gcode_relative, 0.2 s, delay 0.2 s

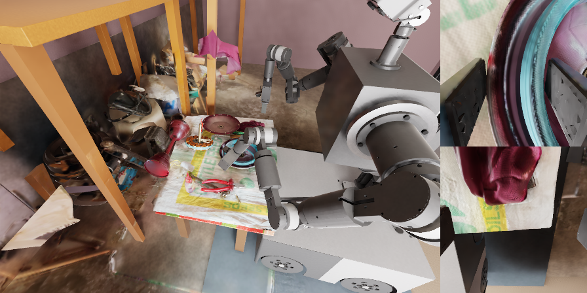R 286 -407 132, -3 0 -100, 3 -100 0, 86. L 407 -23 47, 28 -39 -88, -47 -85 22, 39. Camera 292 624 744, 18 -71 -68, -97 -24 0

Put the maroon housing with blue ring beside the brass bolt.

T2 G91 G1 X-1.1 Y1.6 Z10.2 A0.2 B0.0 C-0.1 S0.0
